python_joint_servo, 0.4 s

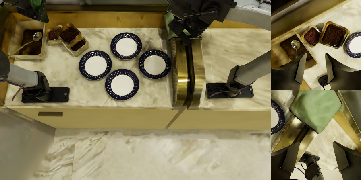R joints 65 80 79 -74 33 17, 180 -217 212, 58 -5 -81, 55 -71 44, 87. L joints 6 76 68 -57 19 29, 283 388 174, 43 -28 -86, -48 -88 5, 49. Camera -287 16 830, 35 -1 -94, -2 -100 0
right.servo_j([1.129, 1.401, 1.372, -1.298, 0.580, 0.291])
right.gripper.move(0.087)
left.servo_j([0.099, 1.328, 1.193, -1.000, 0.332, 0.506])
left.gripper.move(0.049)

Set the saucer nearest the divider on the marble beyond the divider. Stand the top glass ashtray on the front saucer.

right.servo_j([1.349, 1.571, 1.424, -1.372, 0.705, 0.427])
left.servo_j([0.071, 1.304, 1.085, -0.868, 0.442, 0.636])
left.gripper.move(0.044)
